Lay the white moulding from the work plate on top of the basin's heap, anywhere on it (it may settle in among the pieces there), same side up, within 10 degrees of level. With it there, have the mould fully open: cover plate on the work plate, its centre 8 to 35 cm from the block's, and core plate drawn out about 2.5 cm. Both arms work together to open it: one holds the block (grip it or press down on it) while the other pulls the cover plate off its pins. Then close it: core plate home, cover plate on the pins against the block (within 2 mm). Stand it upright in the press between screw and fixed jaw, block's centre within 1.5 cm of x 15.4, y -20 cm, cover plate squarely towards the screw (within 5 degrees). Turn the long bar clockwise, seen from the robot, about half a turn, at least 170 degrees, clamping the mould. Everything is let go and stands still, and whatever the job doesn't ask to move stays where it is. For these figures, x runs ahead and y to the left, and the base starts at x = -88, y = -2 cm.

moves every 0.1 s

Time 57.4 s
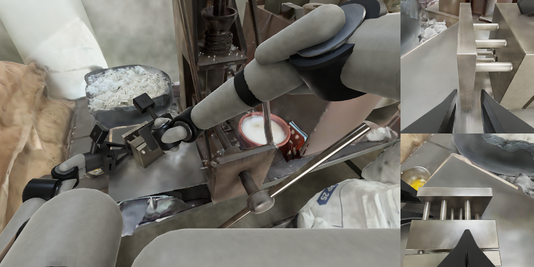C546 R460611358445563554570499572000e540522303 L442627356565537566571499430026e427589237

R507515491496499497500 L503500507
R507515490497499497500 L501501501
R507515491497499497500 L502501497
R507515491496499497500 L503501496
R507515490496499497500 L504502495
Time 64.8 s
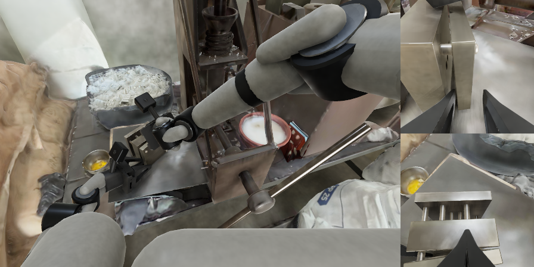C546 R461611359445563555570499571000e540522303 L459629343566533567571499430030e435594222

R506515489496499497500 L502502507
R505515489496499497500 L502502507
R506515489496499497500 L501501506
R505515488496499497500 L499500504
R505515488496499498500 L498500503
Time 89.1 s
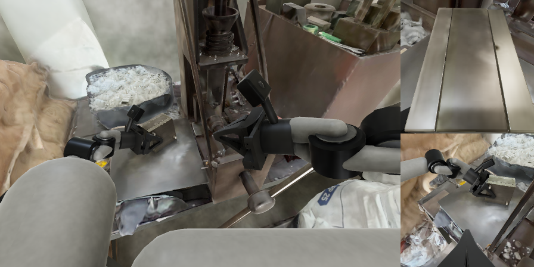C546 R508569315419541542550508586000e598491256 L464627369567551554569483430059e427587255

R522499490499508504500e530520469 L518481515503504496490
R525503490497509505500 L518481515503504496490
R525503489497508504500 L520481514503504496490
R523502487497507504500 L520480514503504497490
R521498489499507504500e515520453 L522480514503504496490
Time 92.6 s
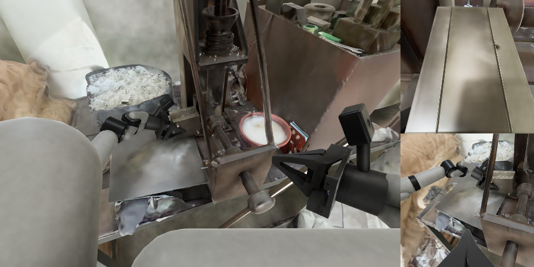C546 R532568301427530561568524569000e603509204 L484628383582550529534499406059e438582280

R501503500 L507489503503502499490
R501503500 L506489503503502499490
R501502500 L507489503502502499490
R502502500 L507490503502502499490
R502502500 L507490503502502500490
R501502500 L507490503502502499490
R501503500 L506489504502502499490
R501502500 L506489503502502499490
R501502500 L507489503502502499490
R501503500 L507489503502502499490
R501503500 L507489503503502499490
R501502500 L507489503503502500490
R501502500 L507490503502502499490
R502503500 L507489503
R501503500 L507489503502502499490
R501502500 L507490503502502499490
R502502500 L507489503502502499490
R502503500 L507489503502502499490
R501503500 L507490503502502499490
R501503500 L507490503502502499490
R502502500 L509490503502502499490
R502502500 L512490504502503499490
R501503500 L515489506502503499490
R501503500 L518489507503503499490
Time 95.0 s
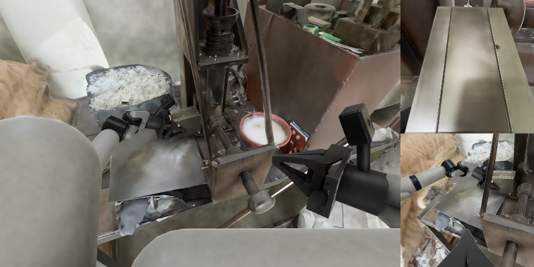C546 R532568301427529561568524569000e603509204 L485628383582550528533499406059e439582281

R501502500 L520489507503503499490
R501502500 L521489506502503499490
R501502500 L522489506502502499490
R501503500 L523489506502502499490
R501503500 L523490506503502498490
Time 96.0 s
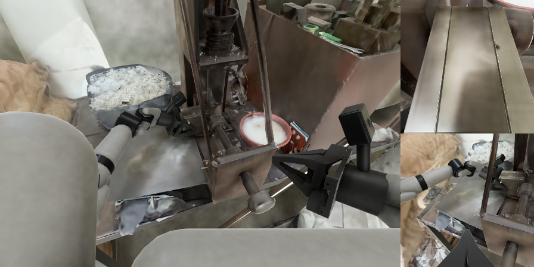C546 R532568301427530561568524569000e603509204 L494628387582550527532499405059e443582285

R501502500 L519494504502502498490
R501503500 L519494503502502498490
R501503500 L516494501
R502502500 L514494501
R502502500 L513494500
R501503500 L513494500
R501502500 L513494500
R501502500 L513494500
R501503500 L512494500
R501503500 L513494500
R501502500 L513494500
R502502500 L512494500
R502502500 L512494500
R501503500 L512494500
R501503500 L513494500
R501503500 L513494500
R501502500 L512494500
R501502500 L513494500
R502502500 L512494500
R501502500 L512494500
R501502500 L513494500
R501503500 L513494500
R501503500 L512494500
R501502500 L512494500
R502502500 L513494500
R501502500 L513494500
R501503500 L512494500
R501503500 L511494499
R502502500 L510494498
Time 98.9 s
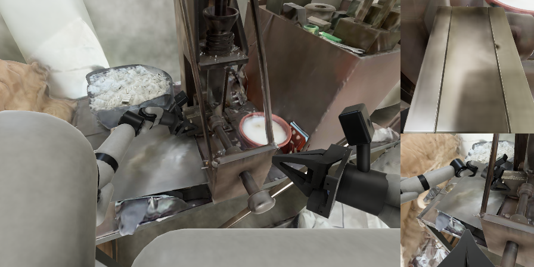C546 R532568301427530561568524569000e603509204 L496628387582550527532499405059e445582286

R502502500 L510494499502501499514
R501503500 L510493499502501499513
R501503500 L510494499502502499511
R501503500 L509494499
R501502500 L509494499
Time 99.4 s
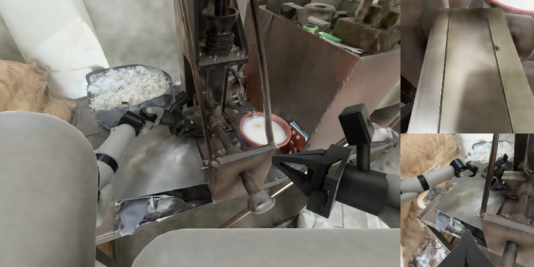C546 R532568301427529561568524569000e603509204 L496627387582550528532500405069e444582285

R502502500 L509494499
R502502500 L509494499
R501502500 L499494496
R501502500 L492494493
R501503500 L488495493
R501502500 L491498495
R501502500 L492501494
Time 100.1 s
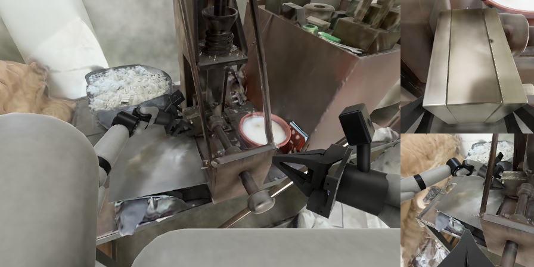C546 R532568301427529561568524569000e603509204 L493626386582549528531502405069e442582283

R501502500 L494501494
R501502500 L493500495
R501503500 L493499496
R501503500 L494500494
R501502500 L495499495
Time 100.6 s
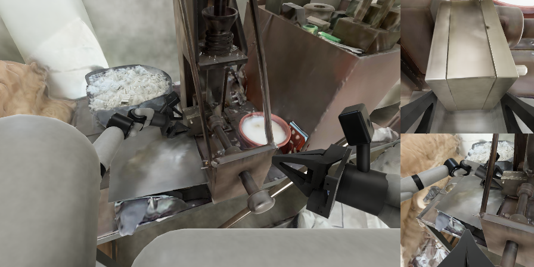C546 R532568301427530561568524569000e603509204 L489626385582549528531502405069e440582282

R502502500 L494499495
R502502500 L497499496
R501502500 L499500497
R501502500 L502500497
R501502500 L502500497
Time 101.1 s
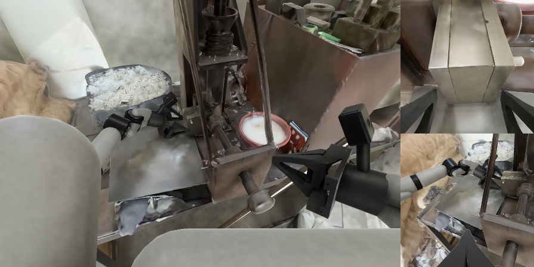C546 R532568301427530561568525569000e603509204 L487626384582549528531502405069e439582281

R501502500 L502500497
R501502500 L502499498
R501502500 L502499498
R501502500 L502499498
R501501500 L502499498
R501501500 L502499498
L502499498
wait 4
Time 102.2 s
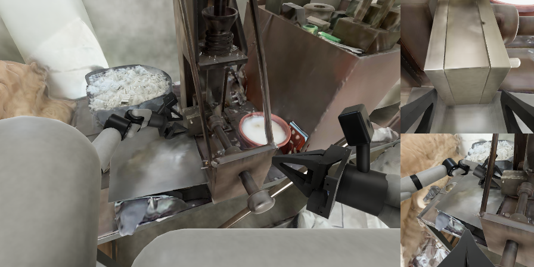C546 R532569301427530561568525569000e603509204 L488626383583549527531502405069e439582281

L495503501498499500463
L491506501497498501463
L493504501497498501475
L494505501498498501475
L496505501498498501475
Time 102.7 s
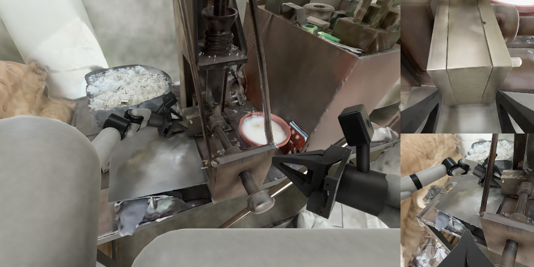C546 R532569301427530561568525569000e603509204 L487625383583549527531500405059e439582281

L498504502
L502504504
L505504504
L507505505
L510504506
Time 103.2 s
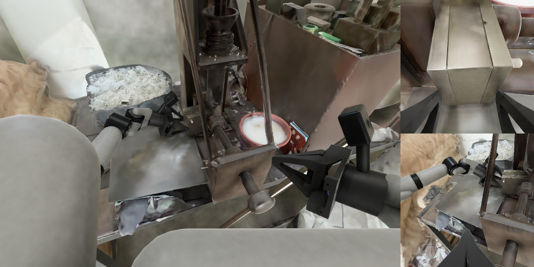C546 R532569301427530561568525569000e603509204 L488625384583549527531500405059e440582282

L513504506
L515504506
L517503506
L500500500500500500490 B500500500
L500500500 B500500500
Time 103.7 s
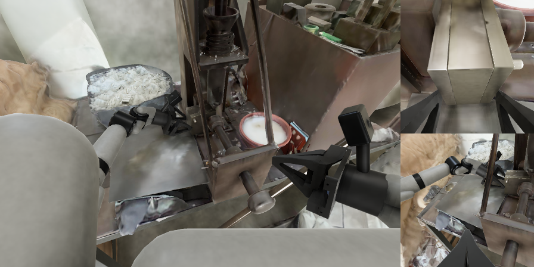C546 R532569301427530561568525569000e603509204 L491625385583550527531499405059e441582283

hold
hold
hold
L500500500500500500514
L500501500500500500511
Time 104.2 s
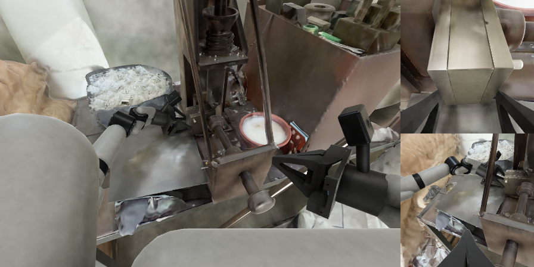C546 R532569301427530561568525569000e603509204 L490625385583550527531499405064e441582283

L500500500500500500510
hold
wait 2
L493502498500499501500
L485504496
L487504497
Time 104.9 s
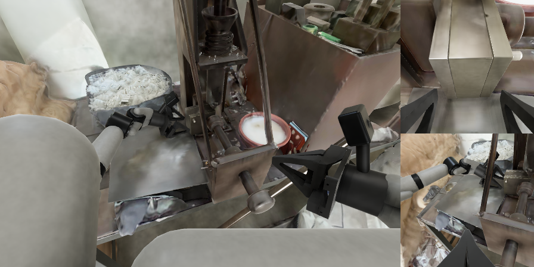C546 R532569301427530561568525569000e603509204 L487626384582550527532500405068e440582282

L494502498
L500500499500499500464
L500500499500499500464
L500500500500499500478
hold
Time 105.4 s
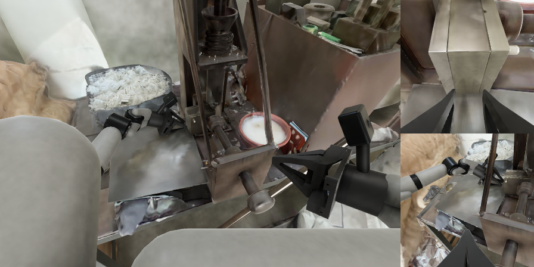C546 R532569301427530561568525569000e603509204 L487626384582550527532500405031e439582281

hold
hold
hold
hold
hold
hold
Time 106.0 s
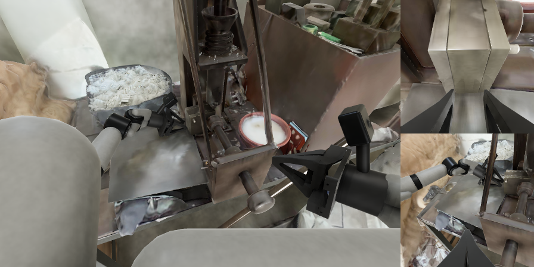C546 R532569301427530561568525569000e603509204 L487626384582550527532499405032e439582281

L503500502
L506500503
L508500504
L510499504
L509500504
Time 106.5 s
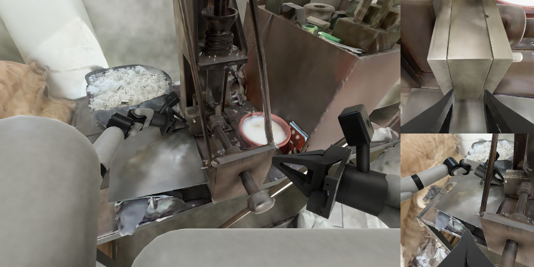C546 R532569301427530561568525569000e603509204 L489626385582550528533499406032e440583282

L510500504
L512500504
L514500503
L516500502
L517499502
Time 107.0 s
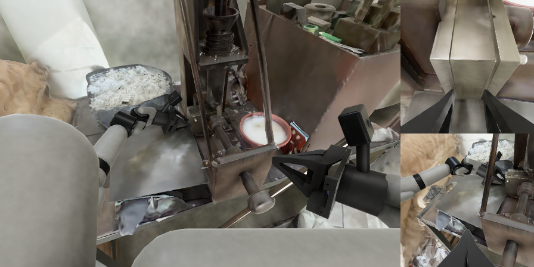C546 R532569301427530561568525569000e603509204 L490626387581551529534499406032e442582283

L518499502
L518499502
L519499502
L519499502
L516499501
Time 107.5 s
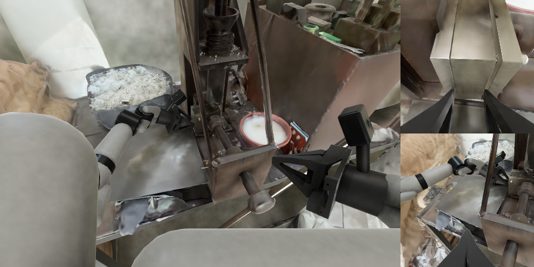C546 R532569301427530561568525569000e603509204 L494626388581551529534499406032e444582285

L517499501
L517499501
L515499500
L516499499
L517500500
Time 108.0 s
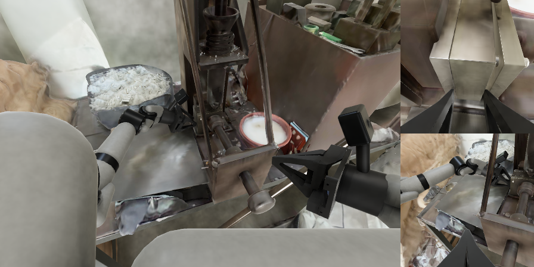C546 R532569301427530561568525569000e603509204 L496627389581551530535500406032e445583286

L517499499
L515498499
L512500498
L511500498
L512499498
L512499498
L511499498
L511499497
L512499497
L511500497
L511499498
L507499497
L503500496
L500500495
L500500497
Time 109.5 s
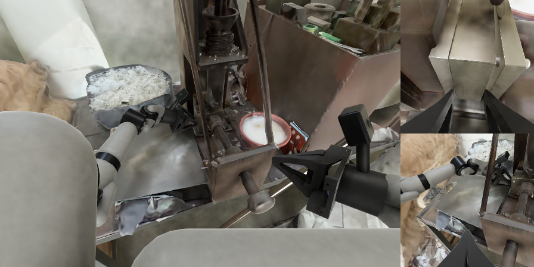C546 R532569301427530561568525569000e603509204 L497627389581551530535500406032e446583286

L500499496
L497500496
L496501495
L496501495
L497501497500502500540
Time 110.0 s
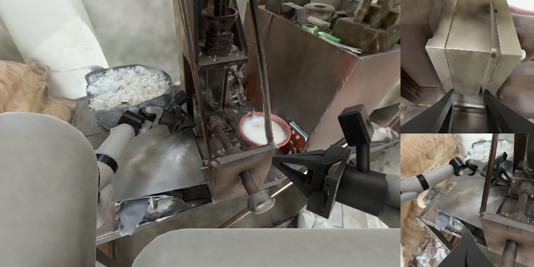C546 R532569301427530561568525569000e603509204 L495627388581551529534500406039e445583285

L500498498500502500540
L501498499500502500532
L501500499500501500513
L501500499500501500505
hold
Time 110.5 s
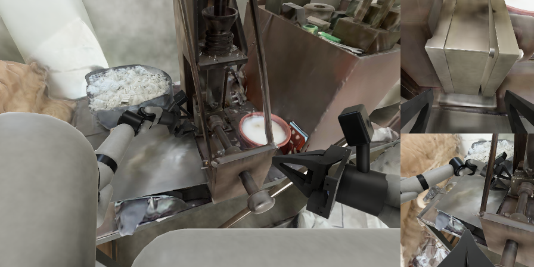C546 R532569301427530561568525569000e603509204 L495627388581551529533500406078e444583285

hold
hold
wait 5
L502500501
L505500502
L506500502
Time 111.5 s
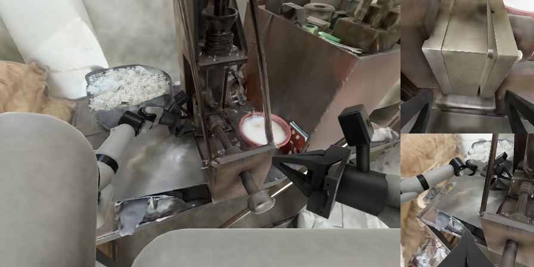C546 R532569301427530561568525569000e603509204 L496627388582550528533499406078e445583285

L507499503
L507500504
L506500503
L504501501
hold
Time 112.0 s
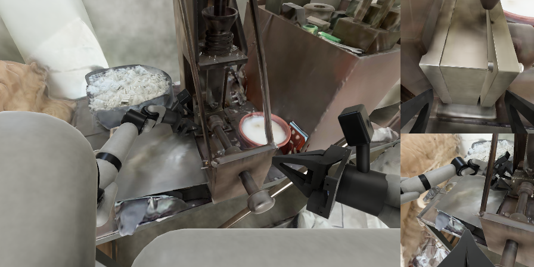C546 R532569301427530561568525569000e603509204 L498626388582550528532500405078e446583286

L501501501500500501465
L501501501500500501466
L501501501500500500479
L501501500500500500486
L501501500499500500486
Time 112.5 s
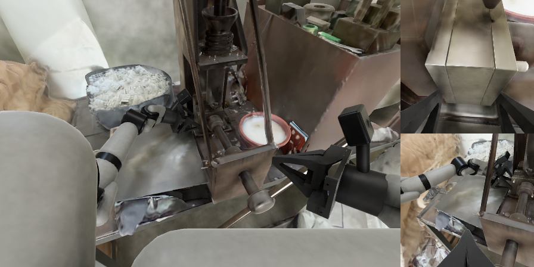C546 R532569301427530561568525569000e603509205 L498626389582550528532500405059e446583286

L501501500499499500486
hold
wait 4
R507508502502502501500 L501501500500500501515
R514515504503505503500 L501501500500500500515
R520526504504507505500 L501500500500500500512
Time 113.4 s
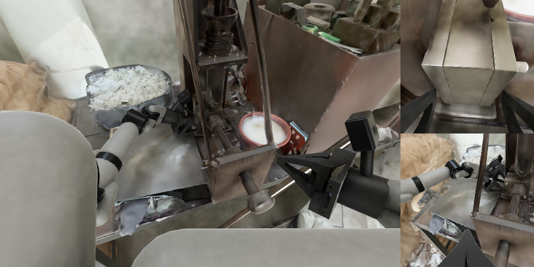C546 R537571303430525567571523566000e606508212 L498627388582551527532499405071e446583286

R521529503505507506500
R516528500503505505500
R515526501503505506500 L494498499
R518526503505506507500 L489497497
R516526502504505505500 L489496496
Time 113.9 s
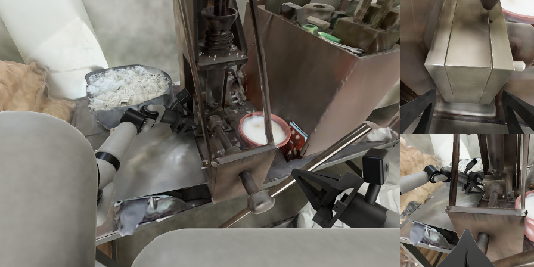C546 R548585305437512577577524559000e615513242 L497626388581551528532500405072e444582285

R509520510504504505500e510533533 L480495492
R508518518505505505500e508536526 L472492488
R506517518501505503500 L467487485500498501500
R496511516 L468485483499496502500
R492498519 L477487486499496501500
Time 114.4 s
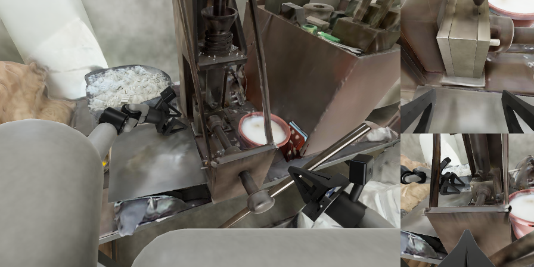C546 R550592314442506581580526555000e618525254 L485620382580551530535499406072e435582277

R495497510e502504499 L475487487499494502500
R498498503e503503494 L475483484499493502500
L475481485500494503500
R499502496 L474483485500494503500
R498499499 L476482483499493502500
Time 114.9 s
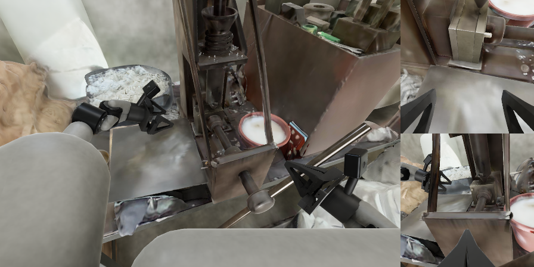C546 R550591316441506581579525556000e618526253 L473610375575554538545499411072e426579268

R498499499 L477484484499493502500
R499499499 L486492490499496502500
L489495491499497502500
L490492492
L488490493501497501500
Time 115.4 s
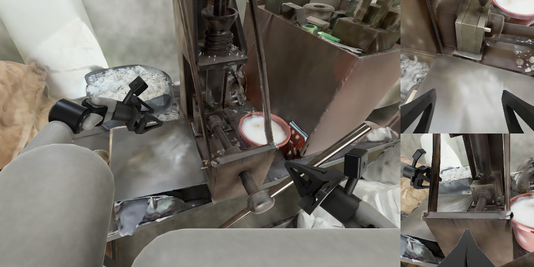C546 R549591316441506581579525556000e618526253 L466604370571557542551499414072e421577261

L490492494500497501500
L494496494
L494496496500498501500
L495495496
L496495497500498501500
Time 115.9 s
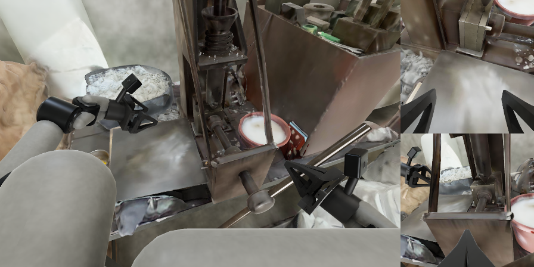C546 R549591315441505581579525556000e619526253 L463601368569558544554499416072e419576258

Re502502495 L495496497
Re503503495 L496495497
R501502499 L497497498
R501504498
hold
